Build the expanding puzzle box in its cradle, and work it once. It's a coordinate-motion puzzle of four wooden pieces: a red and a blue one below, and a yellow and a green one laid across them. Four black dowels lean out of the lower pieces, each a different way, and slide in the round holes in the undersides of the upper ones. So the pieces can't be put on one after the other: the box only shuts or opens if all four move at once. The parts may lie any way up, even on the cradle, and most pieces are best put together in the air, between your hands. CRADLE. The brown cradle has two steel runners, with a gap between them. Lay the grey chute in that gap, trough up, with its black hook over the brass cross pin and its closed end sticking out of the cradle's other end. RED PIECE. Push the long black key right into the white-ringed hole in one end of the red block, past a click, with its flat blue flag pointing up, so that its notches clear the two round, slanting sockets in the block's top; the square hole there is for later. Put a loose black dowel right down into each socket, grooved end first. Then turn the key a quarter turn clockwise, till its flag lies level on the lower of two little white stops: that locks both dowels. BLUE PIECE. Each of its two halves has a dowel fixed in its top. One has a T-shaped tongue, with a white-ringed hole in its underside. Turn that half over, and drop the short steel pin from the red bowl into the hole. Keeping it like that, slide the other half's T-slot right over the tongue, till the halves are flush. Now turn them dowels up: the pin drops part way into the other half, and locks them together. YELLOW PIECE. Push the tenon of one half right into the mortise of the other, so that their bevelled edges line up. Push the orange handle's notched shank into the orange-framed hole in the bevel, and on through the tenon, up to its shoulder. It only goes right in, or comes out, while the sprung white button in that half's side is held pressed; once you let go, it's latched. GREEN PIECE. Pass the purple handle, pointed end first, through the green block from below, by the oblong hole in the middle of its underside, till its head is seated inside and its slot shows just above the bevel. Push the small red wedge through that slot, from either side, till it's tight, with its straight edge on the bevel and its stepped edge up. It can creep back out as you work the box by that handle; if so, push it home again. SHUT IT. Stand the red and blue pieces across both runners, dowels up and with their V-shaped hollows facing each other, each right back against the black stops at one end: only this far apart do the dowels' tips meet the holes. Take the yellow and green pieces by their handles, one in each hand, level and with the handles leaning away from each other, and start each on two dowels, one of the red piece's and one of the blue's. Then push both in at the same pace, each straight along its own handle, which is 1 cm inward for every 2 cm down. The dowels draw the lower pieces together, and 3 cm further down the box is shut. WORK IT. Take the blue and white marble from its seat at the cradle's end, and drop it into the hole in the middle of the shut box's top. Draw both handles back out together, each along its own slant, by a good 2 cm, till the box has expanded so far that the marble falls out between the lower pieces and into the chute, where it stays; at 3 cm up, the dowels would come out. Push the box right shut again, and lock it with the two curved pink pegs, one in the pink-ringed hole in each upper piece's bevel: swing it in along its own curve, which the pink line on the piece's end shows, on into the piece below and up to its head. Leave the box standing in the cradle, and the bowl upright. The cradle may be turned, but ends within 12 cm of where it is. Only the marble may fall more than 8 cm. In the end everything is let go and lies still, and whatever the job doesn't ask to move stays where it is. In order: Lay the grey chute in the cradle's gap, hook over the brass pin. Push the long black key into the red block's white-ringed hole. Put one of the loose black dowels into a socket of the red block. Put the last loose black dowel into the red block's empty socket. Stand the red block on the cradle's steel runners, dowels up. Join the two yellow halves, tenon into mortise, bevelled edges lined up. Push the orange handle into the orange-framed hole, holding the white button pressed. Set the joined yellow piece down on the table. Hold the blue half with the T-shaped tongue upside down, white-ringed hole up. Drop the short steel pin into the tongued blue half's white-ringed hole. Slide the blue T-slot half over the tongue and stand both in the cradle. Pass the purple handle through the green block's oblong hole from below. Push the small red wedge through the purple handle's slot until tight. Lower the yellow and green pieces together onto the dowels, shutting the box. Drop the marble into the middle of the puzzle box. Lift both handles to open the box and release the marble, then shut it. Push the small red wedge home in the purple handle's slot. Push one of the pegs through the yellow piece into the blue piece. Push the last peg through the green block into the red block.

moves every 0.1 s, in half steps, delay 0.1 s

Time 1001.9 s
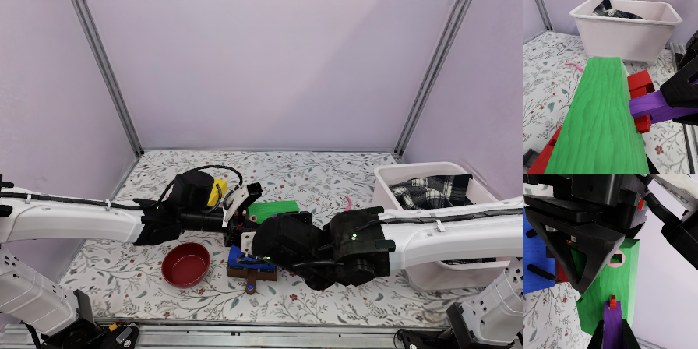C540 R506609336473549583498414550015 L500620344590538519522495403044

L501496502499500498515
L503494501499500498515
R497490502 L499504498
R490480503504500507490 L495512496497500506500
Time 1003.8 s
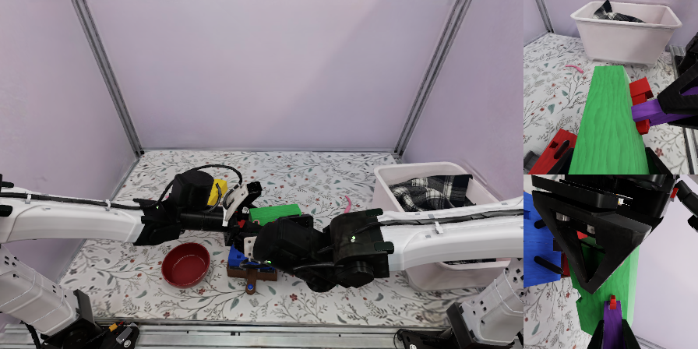C540 R508611335475551582494414552015 L500620344591537519523494403058

R490480503505500509490
R490480503504502507490
R489480504504500507490
R489480504502502508490
R490480503505502509490
R490480503505500509490
R489480504503502510490
R490480506502502508490
R490480503505502509490
R490480503504500507490
R490480503504500507490
R490480506504502507490
R489480504502502508490 L495496498
R490480503505500509490 L489494497
R490480503505500509490 L476490495
R489480504503502510490 L463488491
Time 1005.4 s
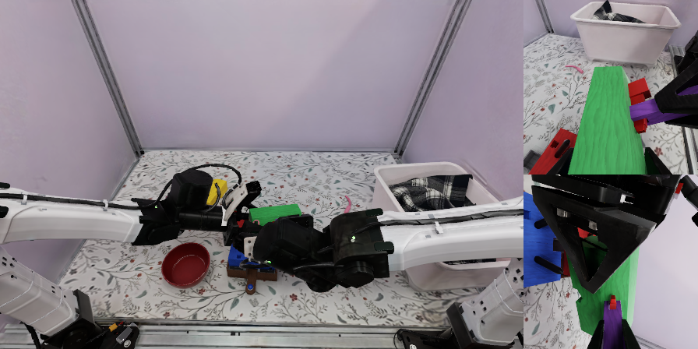C540 R508611335475551582494415552015 L499618344591537519523495403058

R490480503504502507490 L442492491495500503500
R490480503504502507490 L428502485492500507500
R490480503503502510490 L419518495485498511500
R490480506503502510490 L419530502480496513500
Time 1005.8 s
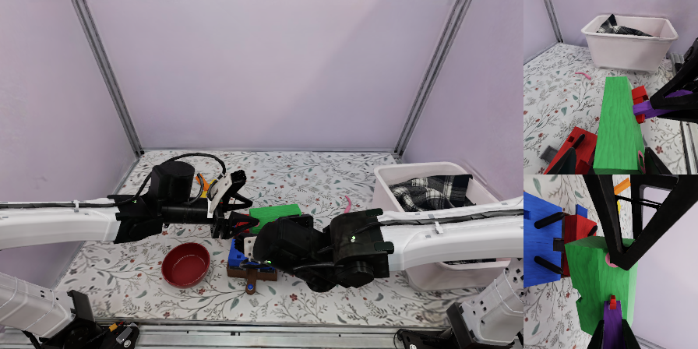C540 R508611335475551582494415552015 L492611344592533523525497403058

R490480506504502507490 L423548522470490517500
R490480503504502507490 L427562534463488520500
R490480503503500510490 L449560524464492518500
R490480503504500507490 L455554530463490516500
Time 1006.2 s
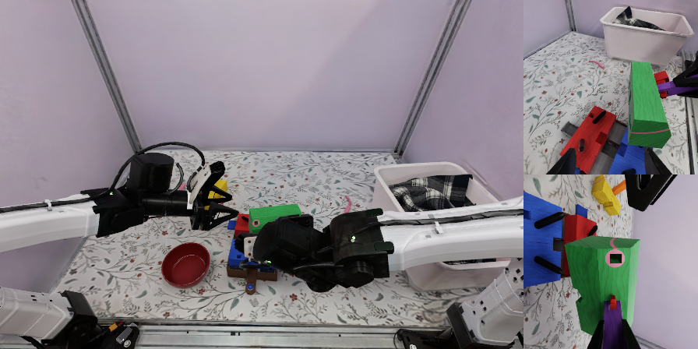C540 R508611335475551582494415552015 L479612350588539528534491406058

R490480503504502507490 L462542539464488513500
R490480503504502507490 L464536546466486512500
R489480504503502510490 L459540553463484512481
R490480506505502509490 L458542551460484511481
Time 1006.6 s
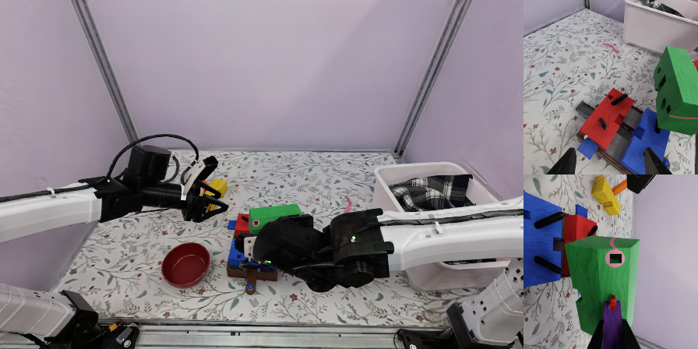C540 R508611335475551582494415552015 L473615357583547530542483411058

R489480504504502507490 L462540547462484510487
R490480503502500508490 L458542548459482509500
R489480504503502510490 L458542548459482509500
R489480504504502507490 L461538545461484508500
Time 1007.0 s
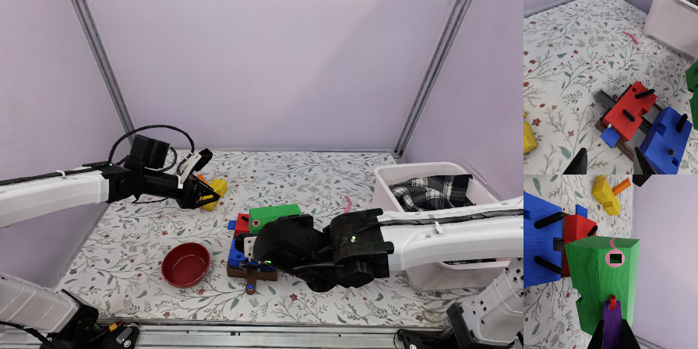C540 R508611335475551582494415552015 L465618367576556532553473420039

R490480503504502507490 L458540548459482509500
R490478503505502509490 L457542547457482508500
R490480506505502509490 L460540543460482506500
R490480506502502508490 L456544545458480507500
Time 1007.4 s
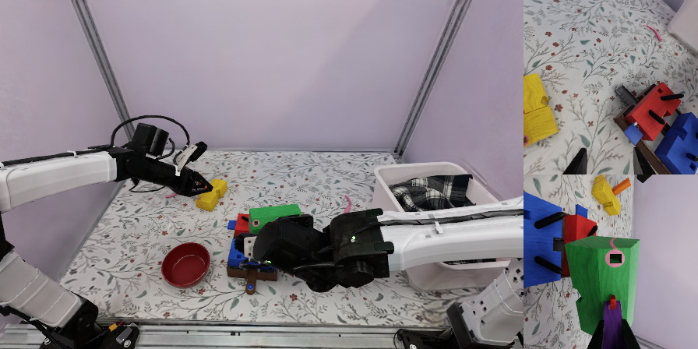C540 R508611335475551582494415552015 L459620376571563532562467428039

R490480506504502507490 L454546544457478508500
R490480503505502509490 L459542541460480506500
R490480503504500507490 L453544547458478507500
R489480504505502509490 L449548544456476511500
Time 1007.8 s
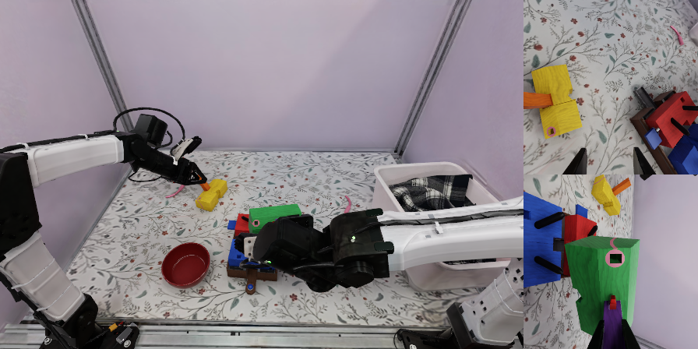C540 R508611335475551582494415552015 L452623387565570530571460442039

R490480506504502507490 L454544541457478510500
R490480503504502507490 L451550543458476512500
R489480504503502510490 L450554537456474511500
R489480504505502509490 L454552533460476511500
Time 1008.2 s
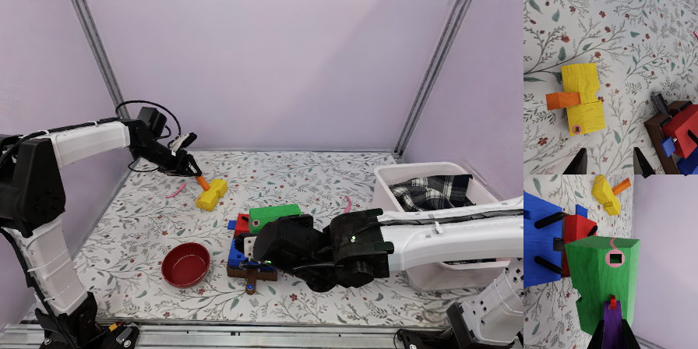C540 R508611335475551582494415552015 L445625397559576527578457455039

R490480503504502507490 L463556528462478510500
R490480503504502507490 L470556517464482509500
R490480506505502509490 L478554514467484507500
R490480506503502510490 L482548508471486505500
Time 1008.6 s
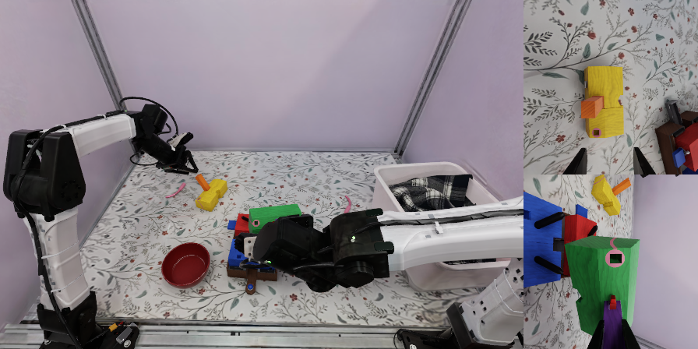C540 R508611335475551582494415552015 L441629404553582523583456467039

R491480505504502507490 L485548502474488503500
R490480503504502507490 L490544499479490503500
R489480504505500509490 L493544499480490502500
R489480504505502509490 L494544501481492504500
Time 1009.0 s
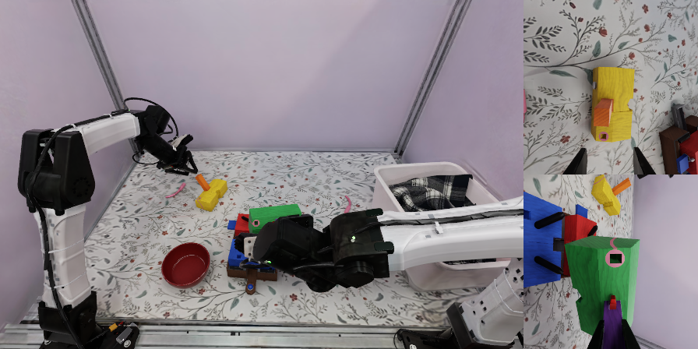C540 R508611335475551582494415552015 L439632406551584520585455472039

R491480505504502507490 L500542500483494503500
R490480503504502507490 L505542497485496502500
R491480505504502507490 L507540492485496502500
R489480504503502510490 L506534490487496501500
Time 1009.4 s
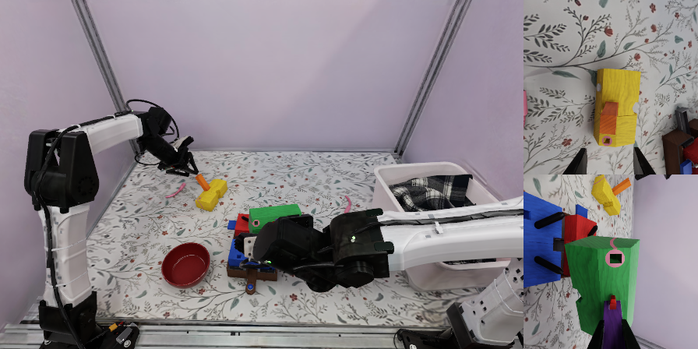C540 R508611335475551582494415552015 L439634407550585520586455475039

R490480506505502509490 L502534492487496501500
R490480503505502509490 L502532492487496501500
R490480503504502507490 L502532492488498500500
R490480503504502507490 L504532491488498500500
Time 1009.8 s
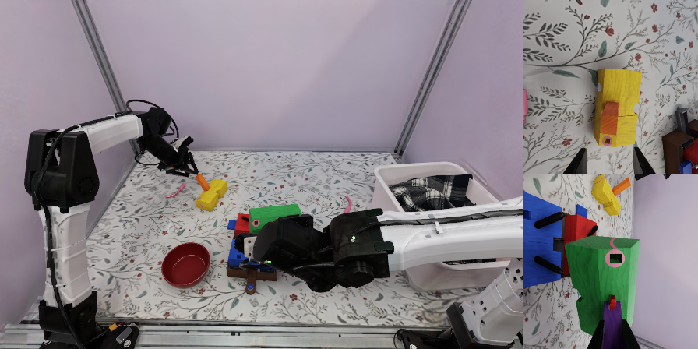C540 R508611335475551582494415552015 L439634407550585520586455476039

R490478506503502510490 L504532491488498500500
R490480506505502509490 L502532492488498500500
R490480506505502509490 L502532492488498500500
R490478503503502510490 L504532491488498500500
R490480503502502508490 L504532491488498500500
R489480504504502507490 L504532491488498500500
R490480503504502507490 L502534492488498500500
R489480504503502510490 L504532491488498500500
R489480504505502509490 L502530492488498500500
R490480506505502509490 L502526492488498500500
R490480503503502510490 L502526492491498500500
R491480505504502507490 L504524491491498500500
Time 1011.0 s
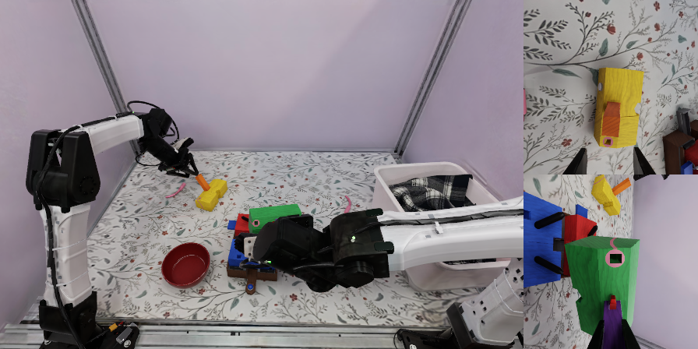C540 R508611335475551582494415552015 L439635407549585519586455476039

R489480504504502507490 L502522492491498500500
R490480503505502509490 L502522492491498500500
R490480503505502509490 L502522492491500500500
R490480506505502509490 L502522492491500500500
R490480506504502507490 L502522492491500500500
R490480506504502507490 L502522492491500500500
R490480503505502509490 L504522491491500500500
R490480503505502509490 L502520492491500500500
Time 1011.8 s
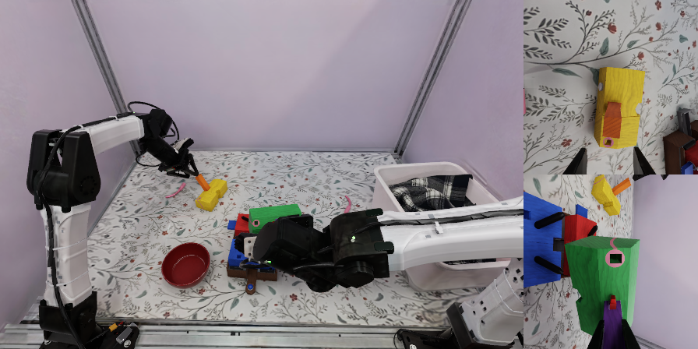C540 R508611335475551582494415552015 L439636407549585518586455477039

R489480504503502510490 L503512494493500499500
R490480506504502507490 L503504494
R490480506504502507490 L504502495
R489478504505502509490 L504500495
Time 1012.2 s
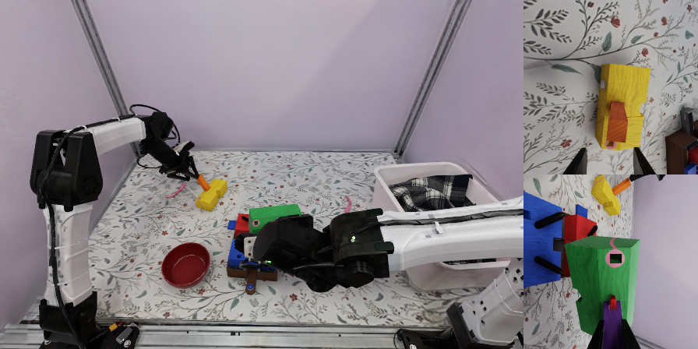C540 R508611335475551582494415552015 L439638407549586516586455478039

R489478504503502510490 L504500495
R490480503505502509490 L504500495
R491480505505502509490 L503500496
R490480503504502507490 L504500495
R490480506504502507490 L504500495
R490478506503502510490 L504500495
R490480506505502509490 L504500495
R490480503504502507490 L504500495
R490480503505500509490 L504500495
R490480503505502509490 L503500498
R491480505505502509490 L503498498
R490480503504502507490 L504498500
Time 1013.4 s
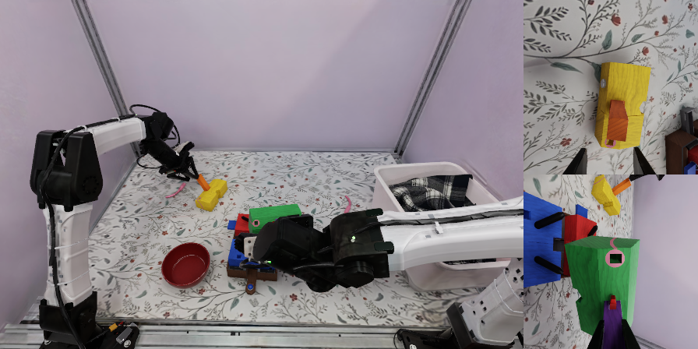C540 R508611335475551582494415552015 L439638406549586515587455479039

R491480505504502507490 L504498500
R490478506505502509490 L504498500
R490480506504502507490 L504498500
R490480503504502507490 L504498500
R490480503503502510490 L504500500
R490480503505502509490 L504498500
R490480506505502509490 L504498500
R489480504504502507490 L504498500
R490480506503502510490 L504498500
R490480503504502507490 L504498500
R490480503505502509490 L504498500
R490480503505502509490
R490480506504502507490
R490480506503502510490
R491480505505502509490
R490480503505502509490 L504504503501502497500
R490480503504502507490 L506508503501506497500
R490480506504502507490 L514516508501512497500
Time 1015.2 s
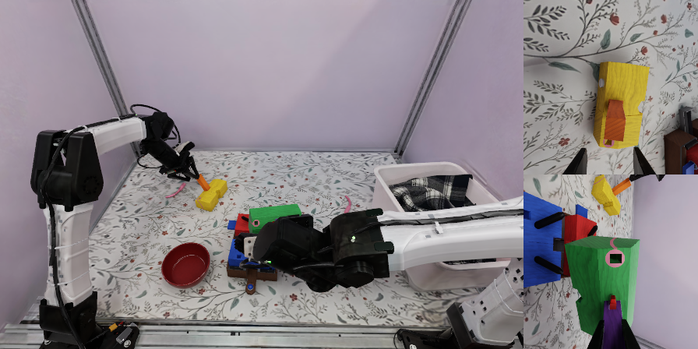C540 R508611335475551582494415552015 L439638406549586515586454479039

R490480506503502510490 L520524512500518496500
R491480505505502509490 L527532512500520496500
R490480503505502509490 L528536505500520496500
R490480503505502509490 L525530500501516497500
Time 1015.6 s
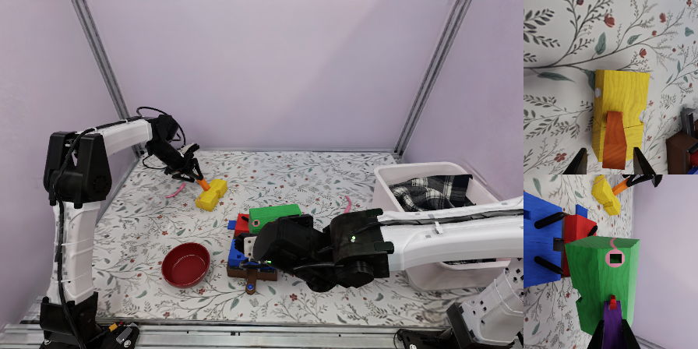C540 R508611335475551582494415552015 L442642409551585512584452476039

R491480505504502507490 L521522500503512498500
R490480506502502508490 L516514505505510497500
R490480506505502509490 L514512508506506499500
R490480503505502509490 L512516509506506499500
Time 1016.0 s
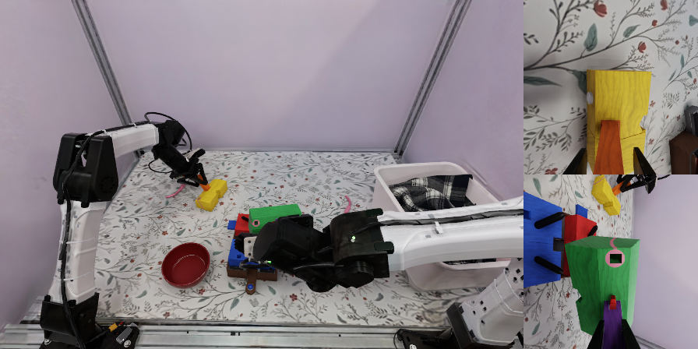C540 R508611335475551582494415552015 L445646408552585507583451472039

R490480503505502509490 L509512509506504499500
R490480503504502507490 L509512509506504499500
R490480506503502510490 L508512507506504499500
R490480506504502507490 L507514505
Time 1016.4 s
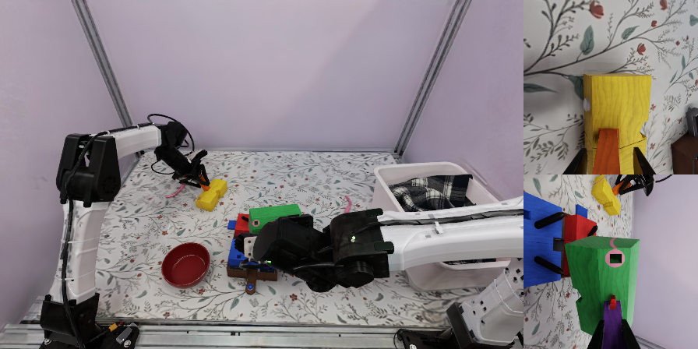C540 R508611335475551582494415552015 L446648409553584508582451471039

R490480506504502507490 L506516503
R490480503505502509490 L505516502
R490480503505502509490 L503516501
R490480503504502507490 L502514499
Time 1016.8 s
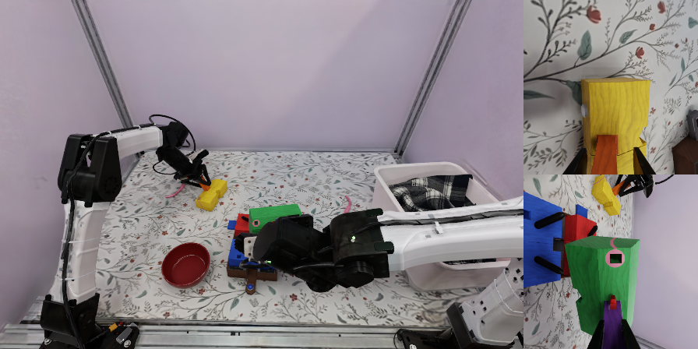C540 R508611335475551582494415552015 L447649409553584508582451469039

R490480506504502507490 L501512497
R490480506505502509490 L501510497
R490480506505502509490 L501510497
R490480503504502507490 L501512497
R490480503505502509490 L501512497
R490480503504502507490 L499510498
R490480506503502510490 L500512496
R490480506505502509490 L498512497
R490480506504502507490 L498512497
R490480503505502509490 L498512497
R490480503504502507490 L498512497
R490480503505502509490 L498512497
R490480506505502509490 L498512497
R490480506503502510490 L498512497
R490480506504502507490 L500512496
R490480503504502507490 L499510494
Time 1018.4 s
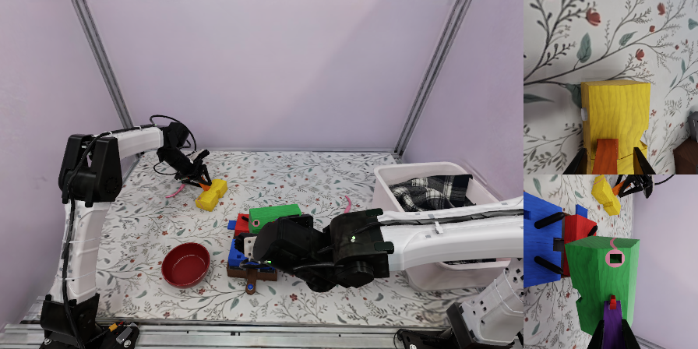C540 R508611335475551582494415552015 L448649410553584509582451469039

R490480503505500509490 L500506496
R489480504503502510490
R490480506504502507490
R490480503505502509490
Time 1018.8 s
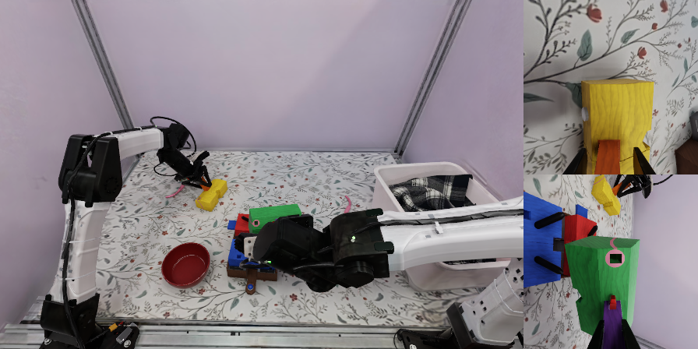C540 R508611335475551582494415552015 L448650410553584509582451469039

R490480503505500509490
R490480503505502509490
R490480506504502507490
R490480506505502509490
R490480506505502509490 L500496500500500500461
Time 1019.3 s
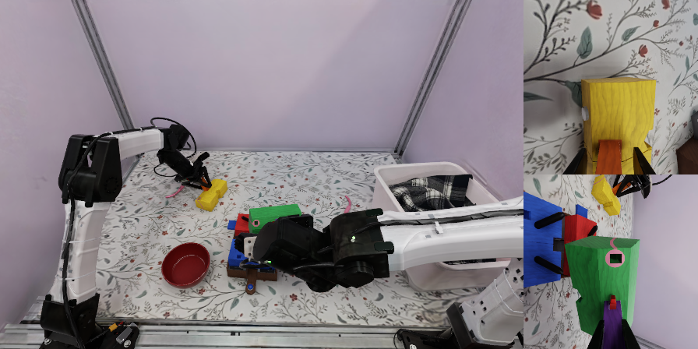C540 R508611335475551582494415552015 L448651409553584508582451469039

R490480503505502509490 L500496500500500500461
R490480503504502507490 L500496500500500500479
R490480503504502507490 L500496500500500500486
R490480506504502507490 L500496500500498500486
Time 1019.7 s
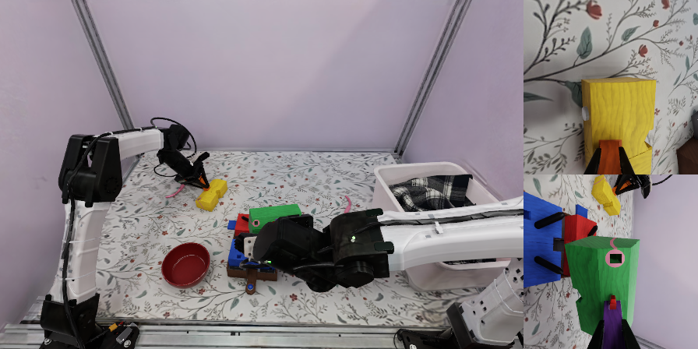C540 R508611335475551582494415552015 L448651409553584508582451469015

R490480506505502509490 L500496500500498500486
R490480506503502510490
R490480503505502509490
R490480503505502509490
R490480503505502509490
R490480506504502507490
R490480506503502510490
R491480505504502507490
R490480503504502507490
R490480503504502507490
R490480503504502507490
R491480505504502507490
R491480505504502507490
R491480505502502508490
R491480505502502508490
R490480503504502507490
R490480503504500507490
R490480503504502507490
R491480505504502507490
R490480503504502507490
R491480505504502507490
R491480505504502507490
R491480505504502507490
R491480505504502507490
R491480505504502507490
R491482505504502507490
R493486504503502505490
R497492502
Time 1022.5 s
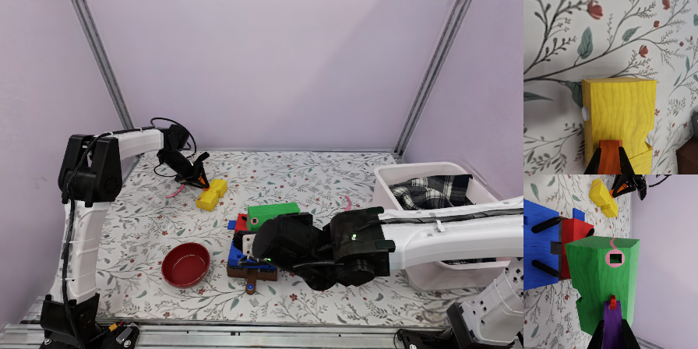C540 R507610336473550582496414551015 L448651409553584508582451469015

R499494503
R499496503
R500498504
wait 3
R507498496 L497492502
R516496488501504497490 L494486501
R539494480499512494490 L492468502
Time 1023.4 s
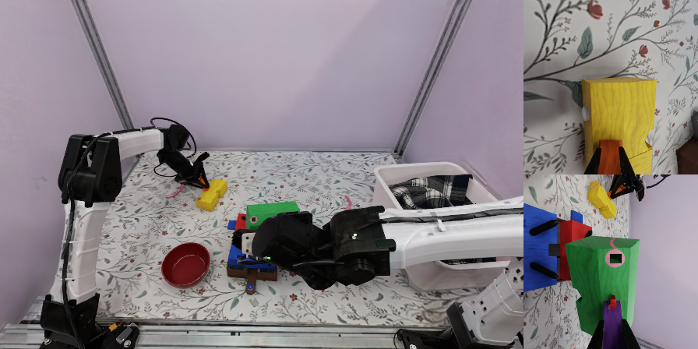C540 R507609336473550582497414551015 L448651409553584508582452469015

R564492471496518489490 L492452502
R583488465489526485490 L501428493502498499490
R597490464485534485490 L508406486506498499490
R595494477482538487490 L520398470508494498490
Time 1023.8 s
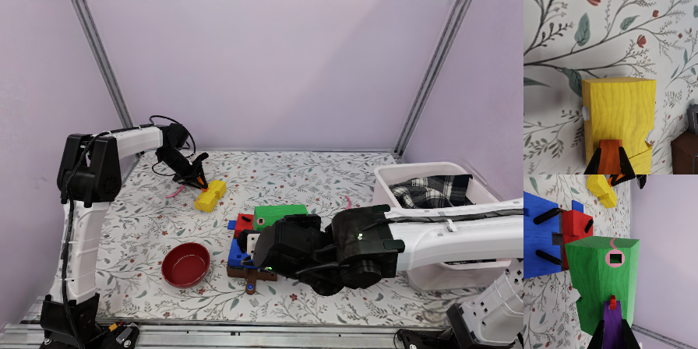C540 R511607332479553582501416554015 L447648406552585505582451472015

R586504486481538490490 L529400458508492498490
R570518493482532487490 L528426457505492497490
R552528499479528491490 L528452448499488498490
R537528500475526496490 L527472446497486499490
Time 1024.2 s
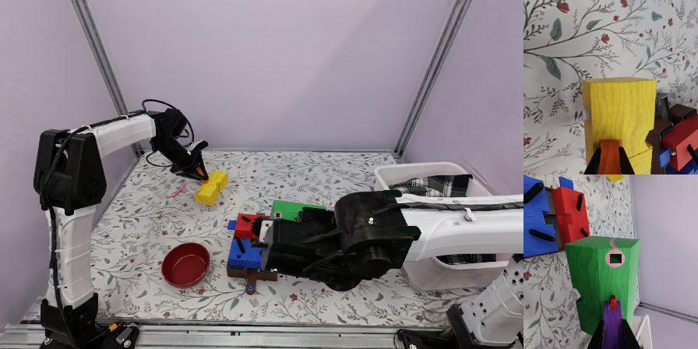C540 R519602331489557582512419558015 L451633400553584509582452470015

R528526505471526502490 L529476440496484500490
R523526501476518498490 L525476467502488499490
R521526500476518498490 L528464473508486498490
R519528496474518499490 L528464473508484498490
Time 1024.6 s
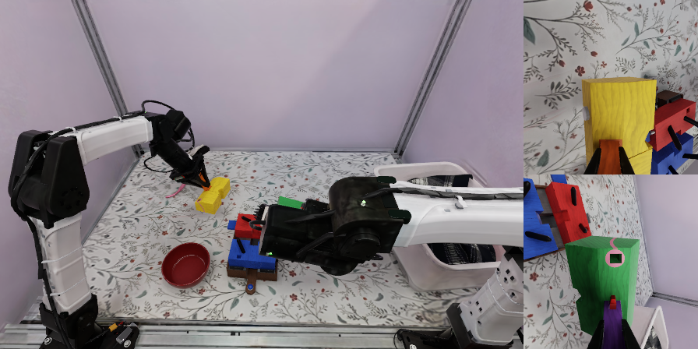C540 R520602333495563578524425562015 L455629387551586507584452476015

R514528501471520502490 L530468456504484500490
R518528499475516500490 L530472472505488497490
R520528498475516500490 L531468474505486497490
R516528496473518501490 L530470472505484497490
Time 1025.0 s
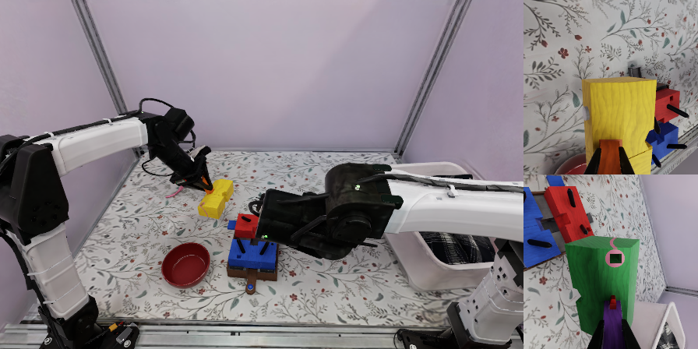C540 R520602335496568573535433565015 L460623377551586510585452479015

R513526499470520503490 L534470458503482498490
R514526497473516501490 L529474470503486498490
R516528496473516501490 L532468471505486497490
R517528493470518503490 L530472472503482498490
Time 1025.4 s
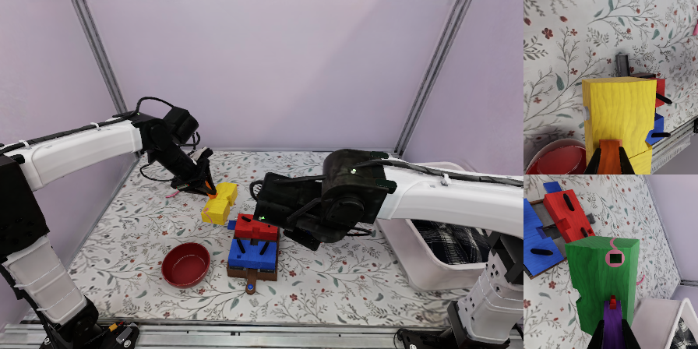C540 R519602337497573568545441566015 L465618367550586512586452483015

R513526495469520506490 L533476461503482501490
R512526500465526511490 L542476452502482499490
R509528500459528514490 L542478452502482499490
R506528499456532515490 L534498467500480500490
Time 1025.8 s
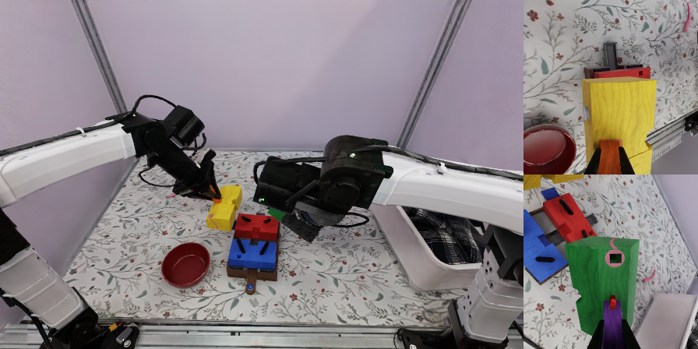C540 R519602340496579561558452566015 L470613357550586514587452487015

R505530497453532519490 L531514482500482500490
R506530494452532520490 L525528504501484502490
R506532490452532520490 L525530520504488500490
R503528489450532521490 L525520532509490495490
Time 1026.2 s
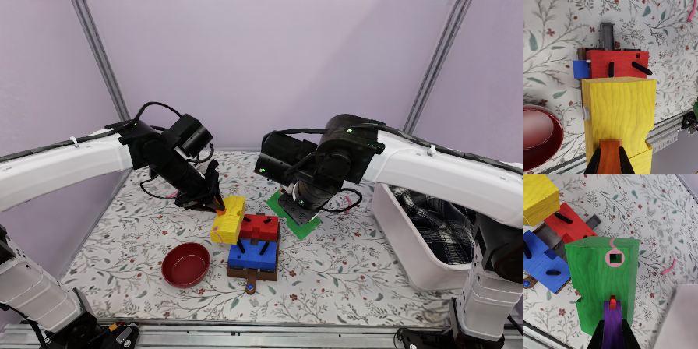C540 R518602344493586551574470560015 L473615349547587514588454492015

R500528488451532523490 L524516535510492494490
R498528488449530524490 L521510534510494494490
R498528488450530526490 L521502534510496494490
R492524486448530527490 L520498532509496495490
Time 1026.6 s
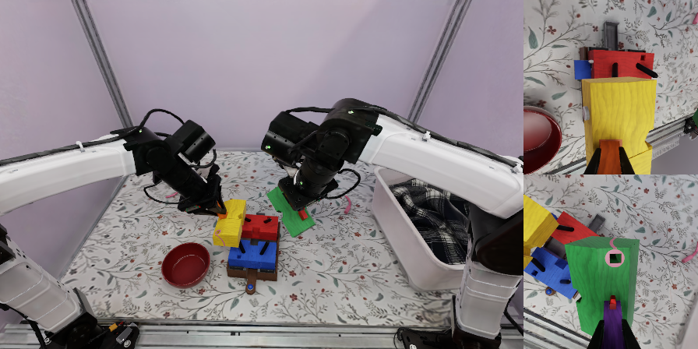C540 R518603348488591539586490550015 L473617349546587515589454494015

R489524485449530528490 L519498530509496495490
R485520485449530531490 L519498530509498495490
R482520485449530531490 L519498530509498495490
R479516487450530533490 L519498530509498495490
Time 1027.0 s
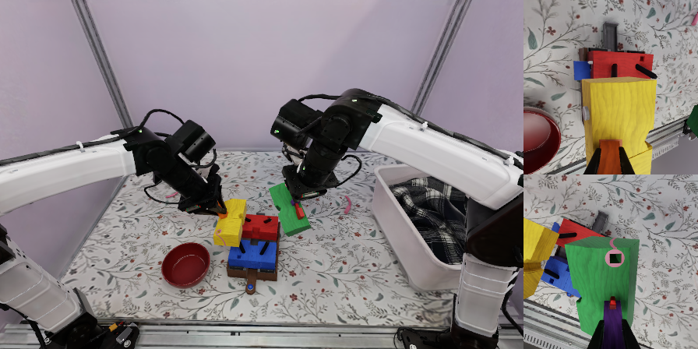C540 R519603351482594529593507536015 L474617350547587515588454495015

R472514491452530536490 L519498530509498495490
R469512490453530538490 L519498530509498495490
R469512490453530538490 L519498530509498495490
R468520488455524534490 L518500529507498496490
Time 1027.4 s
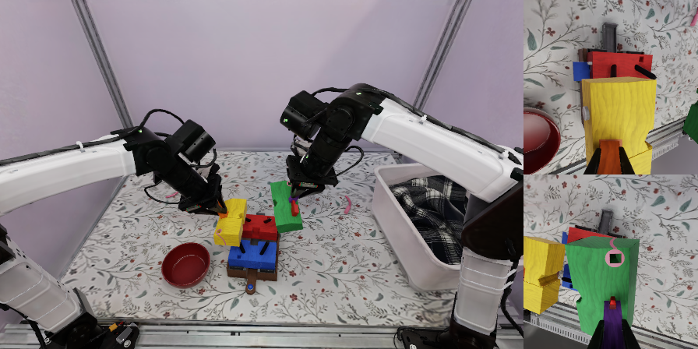C540 R518604354472594519595525517015 L474617350547587515588453495015

R470530483456520532490 L515502523506498499490
R469536478462514526490 L510502517
R470536475468508520490 L507496512
R472526474474502519490 L506494510
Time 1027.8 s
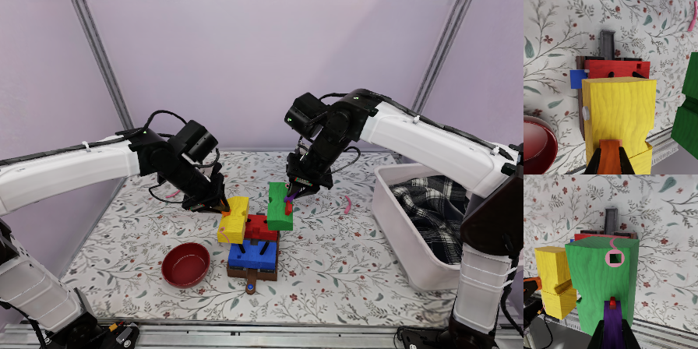C540 R516608357463592512593538498015 L475618352547586518588453494015

R475520472479498516490 L505494509
R479522471480496513490 L507494508
R480520468483494510490 L507494508
R481518467483494510490 L507494508
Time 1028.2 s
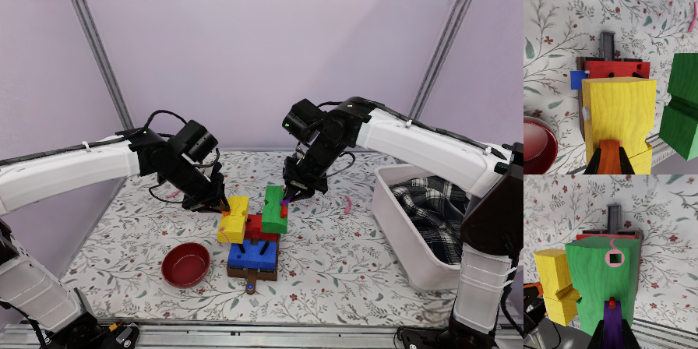C540 R514610357460591511591541494015 L475618352547586518588453494015

R483518466483492510490 L507494508
R486520467482492508490 L507494508
R488516466483492507490 L507494508
R488512466484492509490 L507494508
